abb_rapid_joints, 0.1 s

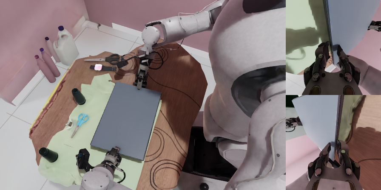R joints -76 -55 64 -94 -12 14 62, 347 -111 95, 12 67 -74, 0 -74 -67, 20. L joints 54 -46 -41 -69 -7 -12 -63, 380 208 90, -2 -67 -74, -13 -73 67, 21. Camera 235 397 905, 9 -50 -86, -98 -18 0
T_ROB_R: MoveAbsJ [-76.4,-55.0,64.0,-94.5,-11.5,14.2,62.0], vmax, fine, tool0;
T_ROB_R: g_MoveTo 19.8;
T_ROB_L: MoveAbsJ [53.7,-46.1,-40.9,-69.1,-7.0,-12.5,-63.1], vmax, fine, tool0;
T_ROB_L: g_MoveTo 21.5;

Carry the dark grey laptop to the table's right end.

T_ROB_R: MoveAbsJ [-80.6,-51.5,67.5,-97.9,-8.4,11.7,62.4], vmax, fine, tool0;
T_ROB_R: g_MoveTo 7.0;
T_ROB_L: MoveAbsJ [55.4,-47.5,-40.5,-75.9,-6.6,-8.7,-60.2], vmax, fine, tool0;
T_ROB_L: g_MoveTo 7.2;
